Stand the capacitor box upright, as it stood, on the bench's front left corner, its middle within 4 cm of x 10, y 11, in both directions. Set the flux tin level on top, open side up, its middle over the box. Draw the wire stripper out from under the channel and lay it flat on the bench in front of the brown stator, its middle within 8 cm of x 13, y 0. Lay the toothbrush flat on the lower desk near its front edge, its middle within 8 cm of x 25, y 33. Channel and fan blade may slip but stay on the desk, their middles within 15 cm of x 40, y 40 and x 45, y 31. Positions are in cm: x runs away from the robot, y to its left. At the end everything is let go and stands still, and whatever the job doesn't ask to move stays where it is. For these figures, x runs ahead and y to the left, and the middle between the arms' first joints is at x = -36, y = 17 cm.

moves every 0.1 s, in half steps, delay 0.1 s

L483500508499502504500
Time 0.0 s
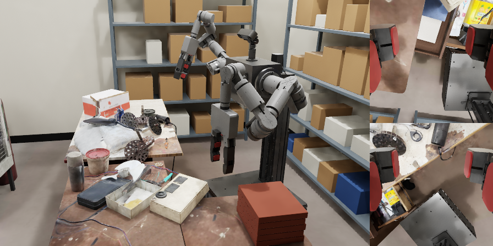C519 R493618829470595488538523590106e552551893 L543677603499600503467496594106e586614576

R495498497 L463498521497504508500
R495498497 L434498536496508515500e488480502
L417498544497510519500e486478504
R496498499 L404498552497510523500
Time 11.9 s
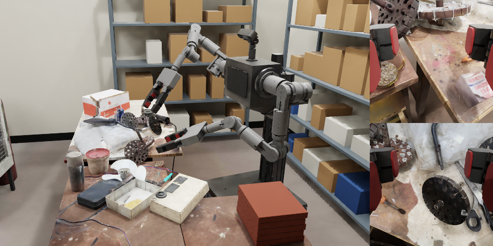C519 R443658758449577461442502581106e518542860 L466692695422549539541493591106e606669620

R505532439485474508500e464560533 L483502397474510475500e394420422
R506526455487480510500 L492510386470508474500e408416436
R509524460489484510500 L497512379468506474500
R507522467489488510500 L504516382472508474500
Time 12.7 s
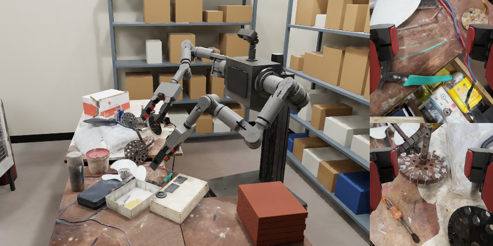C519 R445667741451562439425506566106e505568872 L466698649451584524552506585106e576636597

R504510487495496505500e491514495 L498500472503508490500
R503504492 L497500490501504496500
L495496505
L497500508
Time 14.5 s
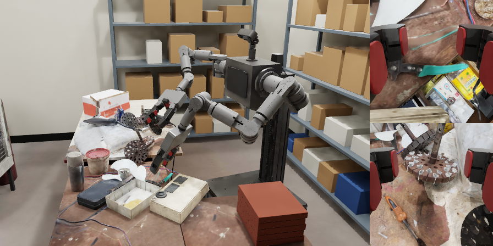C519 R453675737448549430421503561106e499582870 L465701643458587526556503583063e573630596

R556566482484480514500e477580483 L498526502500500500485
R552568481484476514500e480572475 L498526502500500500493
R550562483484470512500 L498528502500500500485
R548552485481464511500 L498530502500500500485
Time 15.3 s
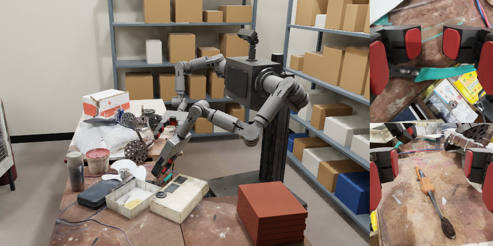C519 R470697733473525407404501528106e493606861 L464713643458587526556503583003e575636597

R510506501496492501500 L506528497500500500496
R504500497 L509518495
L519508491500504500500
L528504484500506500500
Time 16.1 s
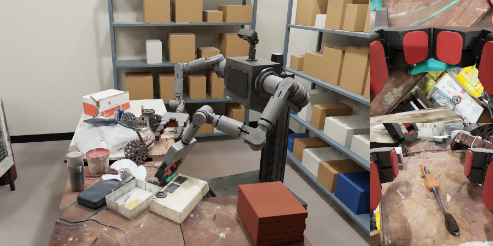C519 R471697733476523406403501525106e493608859 L470717640459586530563503578001e581638593

L502490500
L493478505
L493458507
L495438505
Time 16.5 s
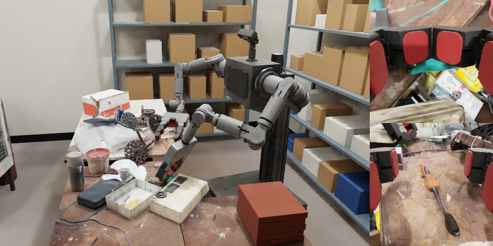C519 R471697733476523406403501525106e493608859 L472714640462587530564502576001e580636592

L496460503
L498490500
hold
hold
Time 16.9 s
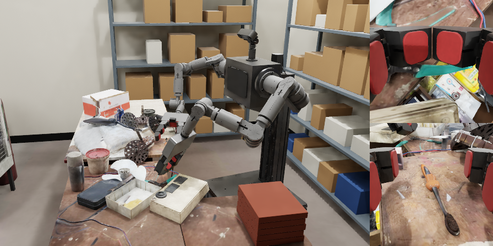C519 R471697733476523406403501525106e493608859 L470707640461587530564503576001e578633592

hold
R502508500500500500494 L507500507495500505540
R504518499500500500494 L512500514489500508540
R503520493500500500488 L523504523480502515540
R500518488500500500488 L530504526473504522540
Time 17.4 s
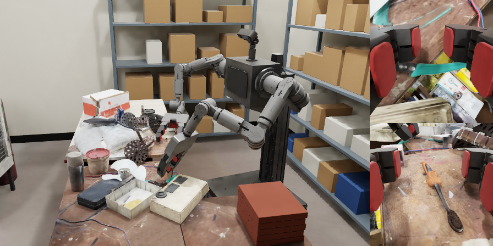C519 R472699732477523405403501524093e492610858 L472708643457587525564510576041e581637592

R498516486500500500488 L535514517466508531540
R498512486500500500488 L535522505461510538533
R499510490500500500488 L526522486459508540524e596602535
R499508494500500500488 L519524477463506540508e611600543
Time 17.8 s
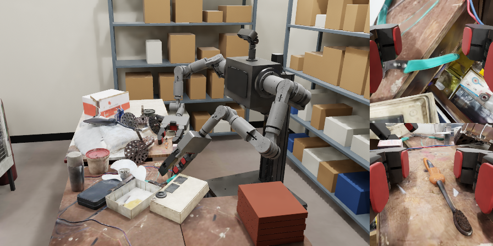C519 R472702730477522405403501524057e492613856 L479711646438578507562544565102e593651594

R500504498500500500488 L516526473459502538500
R500500500500500500488 L512520470455498539500
R500502500500500500489 L518516485451498539500e631574595
R500504500500500500488 L523512495449498538500e610552592
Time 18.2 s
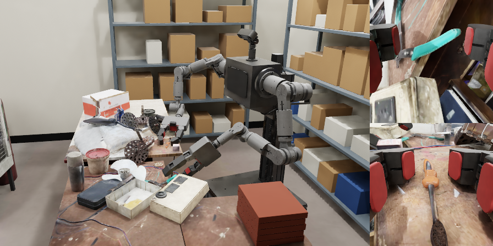C519 R472703729477522405403501524034e492614855 L482715640418556486545577544106e616668605

R500504500500500500492 L529514504450504535500
R500504500500500500491 L520496513451510539500
R500504500500500500495 L516492512459514536500e528504514
L514492512468516533500e518502510
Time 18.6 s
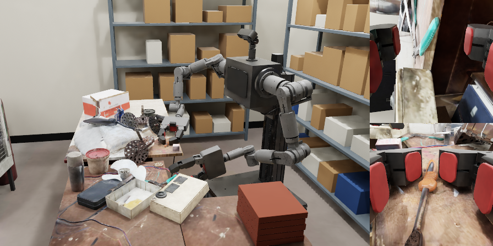C519 R471703729477522405403501524003e492614855 L487717641405520475518598508106e630674616

L511494509477514525500
L507496507482512519500
R500500500502500500504 L503496504491506509500
L498494502e509502509
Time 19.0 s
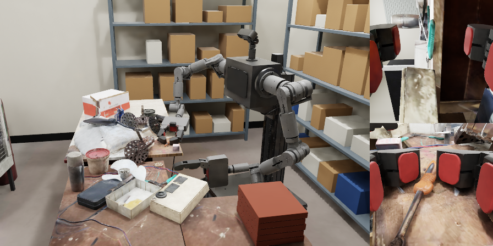C519 R471703729477522405403501524002e492614855 L489717642402504481505600494106e631675617

Le511502509
hold
hold
hold
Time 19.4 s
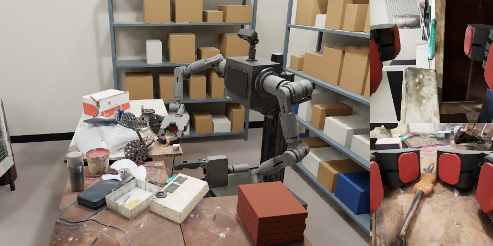C519 R471703729477522405403501524002e492614855 L488716643402504481505600495106e631675617

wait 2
L492500499500500500460
L484500498500500500460
L480500499500500500460
L477498497500500500460e509504521
L479498497500500500493e518506526
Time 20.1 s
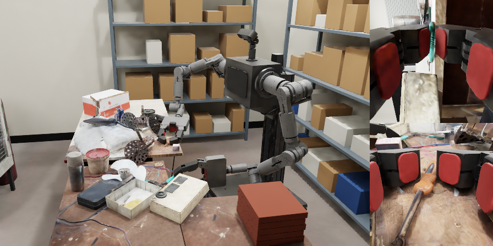C519 R471703729477522405403501524002e492614855 L485716642402504481505600495014e630675618

L482498501500500500493
L490500501
L496500501
Le510502513
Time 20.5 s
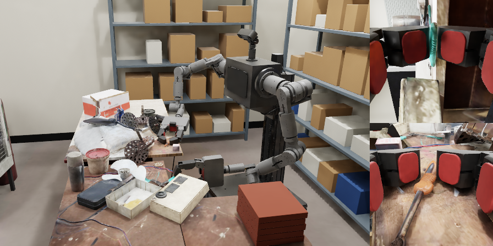C519 R471703729477523405403501524002e492614855 L482715642402504481505600495002e632676621

Le512502512
hold
hold
hold
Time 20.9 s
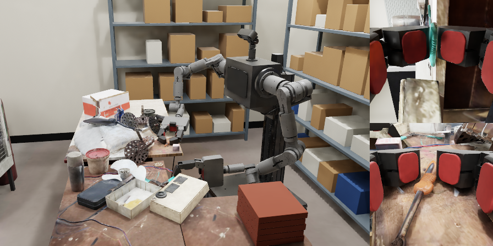C519 R471703729477523405403501524002e492614855 L482716642402504481505600495002e633676622

hold
hold
hold
hold
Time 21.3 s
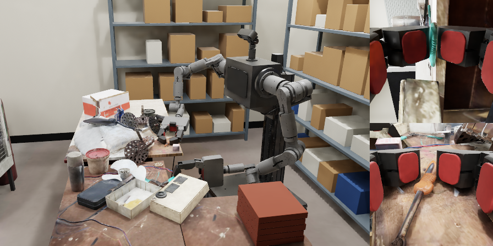C519 R471703729477523405403501524002e492614855 L482716642402504481505600495002e633676622

R500492500 L509494509500506500499
R500484500 L521490517500512500499
R500472502 L530496524498516500499
R498460500 L534500529500518500499
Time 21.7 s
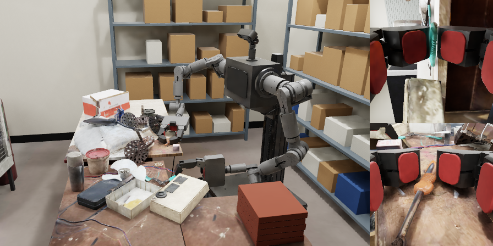C519 R471701729476523406403501525002e492611856 L485714645401504487504600495002e636675618

R503450520501500504500 L537500533500520500499e535486463
R508440539503502506500 L539500533498522500499e535484463
R502438560505502503500 L535488531498512500499
R498440571505502503500 L528476524
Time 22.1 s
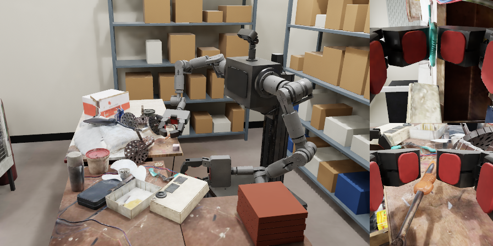C519 R473690735476524406403499525002e495601864 L492714652400504501504600495002e642672611

R490436588500504502500 L514472510496492503499
R485442607500506500500 L503474495495482507499
R482448616498508498500e559440560 L504458532495486511499e513518579
R482454616498508498500e560452552 L510444573496496513499e511514575
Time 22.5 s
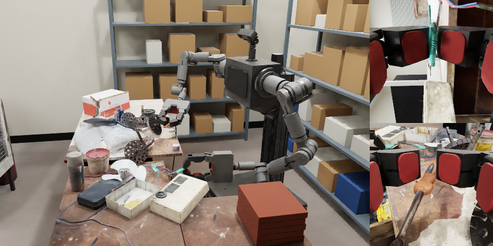C519 R471678755472525407404498528002e505587878 L495708654400500494501600493002e646673617

R483460607498508498500 L512444601496506513499
R486466599496508499500 L511448609495510511499
R489472580496508499500 L511452618495514509499
R492480558498506498500 L509458618497516507499
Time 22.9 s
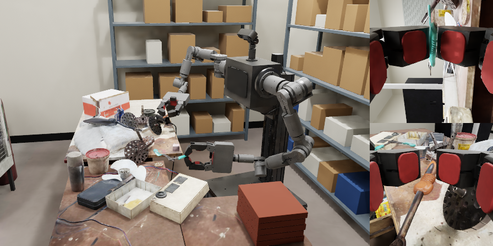C519 R467670779466523409406500535002e517580889 L498695679400491500491599490002e646676630

R498490529 L505466619497516507499
R501496508 L503472619497516505499e493502549
L503480623496514503499e494502555
L504486627496514501499
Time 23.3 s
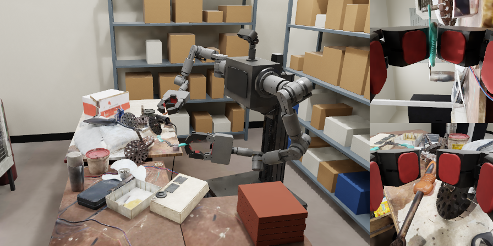C519 R466669782465523409407500536002e522579892 L499690702401488511487599490002e644677638

L500498627498514498499
L498506626497512496499
L496518612499508492499
L496528598501506490499
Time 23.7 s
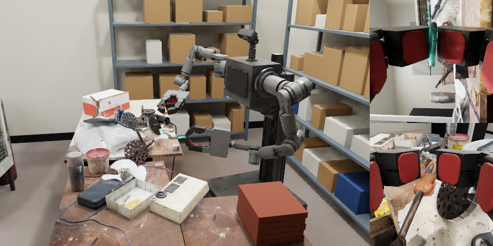C519 R467669782465523409407500536002e522579892 L499691728402491520489599490002e639676650

L496534573500504488499
L498532555498502488499
L496534529
L491536509
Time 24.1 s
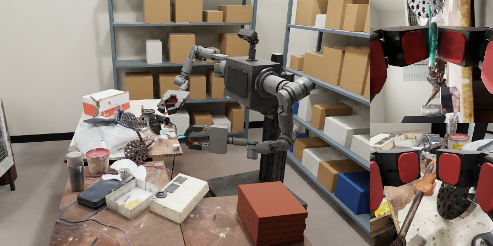C519 R467669782465523409407500536002e522579892 L498697742403498523496599490002e636674661

L492530499
L498522498
L500514500
L498508500
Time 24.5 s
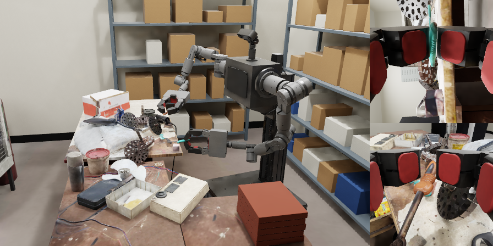C519 R467669782465523409407500536002e522579892 L498704743403499522497599489002e631674663

L500504500
hold
hold
hold
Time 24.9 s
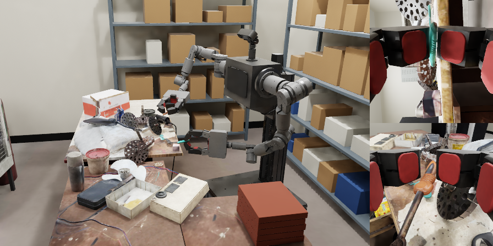C519 R467669782465523409407500536002e522579892 L498705743403499523497599489002e630673663

hold
L500506500505500495540
L500510500509500489540
L502508500505500491540
L506506501501500496540
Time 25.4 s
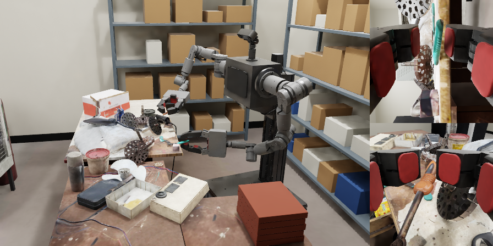C519 R467669782465523409407500536002e522579892 L497705742402502522501600493048e632674663

L508500499500500500540
L512500498500500500529
L520500495500500500516
L525500494500500500505
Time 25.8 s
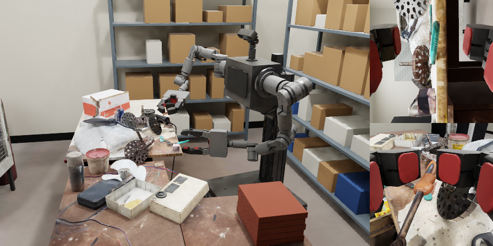C519 R467669782465523409407500536002e522579892 L499706742403503522502600494104e635674662

L537500493
L547500489
L528502472508508497500
L510506456517514492500
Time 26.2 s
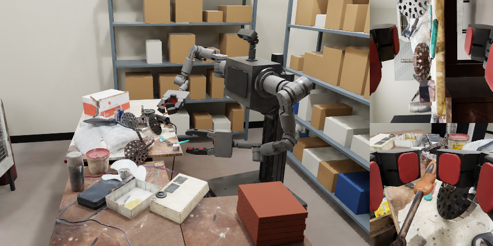C519 R467669782465523409407500536002e522579892 L508705740403503525502600496106e642675652

L504508427526522484500e532510358
L503508407533528479500
L501506391535530473500
L496504383534528467500
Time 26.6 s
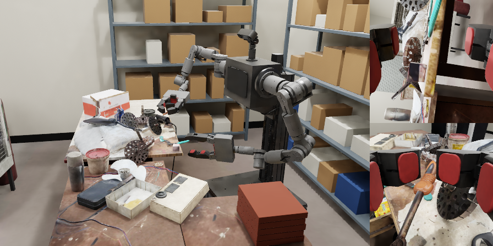C519 R467669782465523409407500536002e522579892 L508706723409508540515598515106e645674626

L485496377531522459500e462426314
L477492378528516454500e452406335
L468492389527506450500
L456488403525498450500
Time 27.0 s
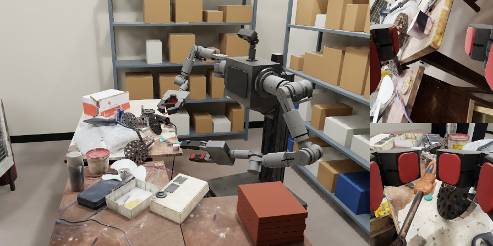C519 R467669782465523409407500536002e522579892 L502705694421526556551579535106e635659587

L451492426524494456500
L450492446521492461500
L442492460521488463500e460500504
L437494467519488465500e456512518
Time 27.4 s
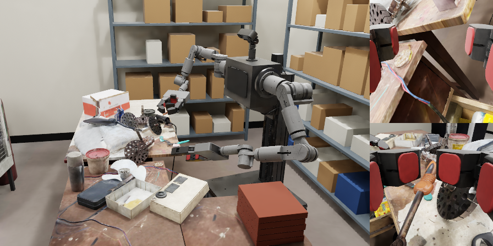C519 R467669782465523409407500536002e522579892 L491703682428539558569552550106e625650579

L417502467524490468500
L412502480532494469500
L416502490535498473500
L419496499534504481500
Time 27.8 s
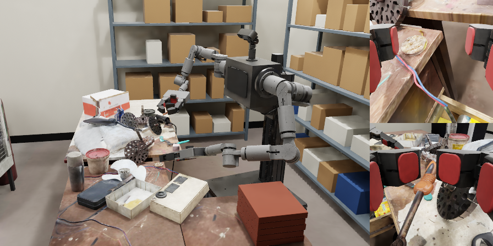C519 R467669782465523409407500536002e522579892 L476705677434543562575527561106e613652583

L432500502529510488500
L444502502525510490500e408488549
L461492508520510495500e418476536
L470490504514508498500
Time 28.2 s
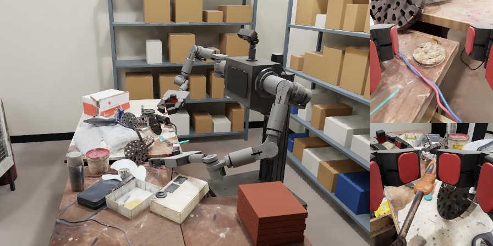C519 R467669782465523409407500536002e522579892 L463707677442536573580508559106e596654595

L482490504508506501500
L494494503
L498494502
hold
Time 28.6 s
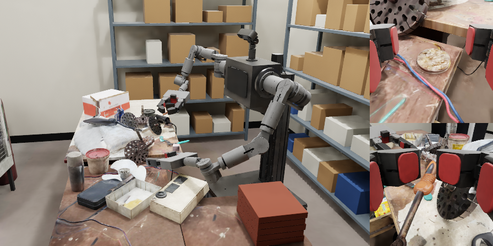C519 R467669782465523409407500536002e522579892 L461706678445533577582505557106e588651599

hold
L502510500500498500495
L502518502500498500495
L501518504500500500493
L501514506500500500493
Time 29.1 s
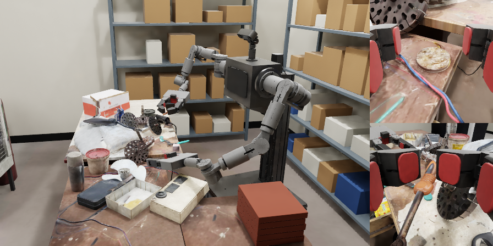C519 R467669782465523409407500536002e522579892 L461709678445533577582505557090e588651600

L499512504500500500493
L499512504500500500493
L500510502500500500493
L502512500500500500493
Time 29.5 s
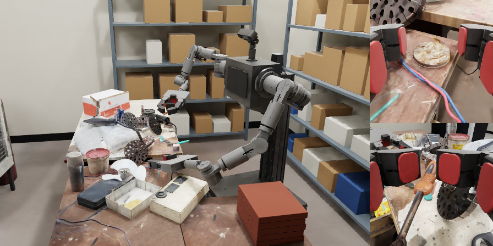C519 R467669782465523409407500536002e522579892 L461710679445532577582505557073e587652602

L502512498500500498493
L502506498500500500493
L502504500500498500493
L500502500500500500493
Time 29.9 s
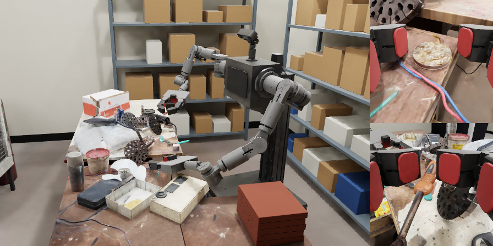C519 R467669782465523409407500536002e522579892 L461712679444532576582505558054e587652602

L500504500500500500493
L502500502500500500493
L500500498500500500493
L500504500500500500493
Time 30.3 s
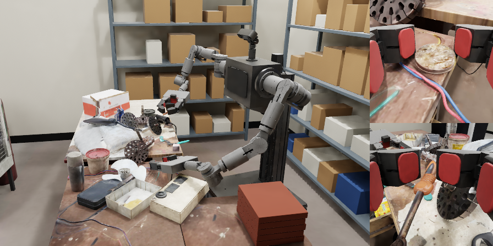C519 R467669782465523409407500536002e522579892 L461712679444532576582505557037e587652602

L500502502500500500493
L500504500500500500493
L500502500500500500495
L500500500500500500495
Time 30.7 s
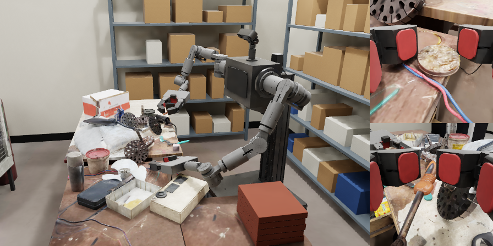C519 R467669782465523409407500536002e522579892 L461712679444532576582505558030e587652602

L500500498500500500507
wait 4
L500492500
L500484500
L496478503
L492472503
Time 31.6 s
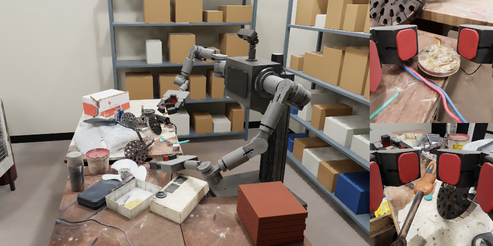C519 R467669782465523409407500536002e522579892 L461710679444532577582505557029e587652602

L491474505
L491480505
L494488503
L498496500
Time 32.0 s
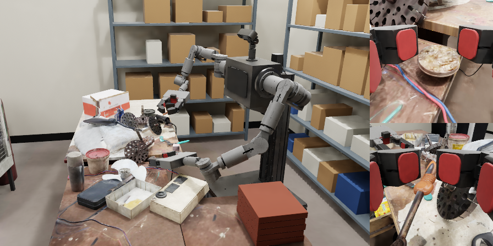C519 R467669782465523409407500536002e522579892 L459706680444532577582505557029e588651600

hold
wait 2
L499490508498498500500
L500478516
L505464534498496500500
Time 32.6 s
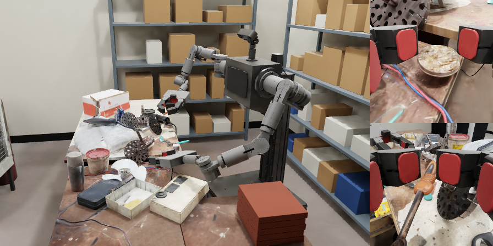C519 R467669782465523409407500536002e522579892 L459704681444533576581505558029e589652599

L507454548496492501500
L514454555496490501500
L521456564498488500500
L531462564500490500500
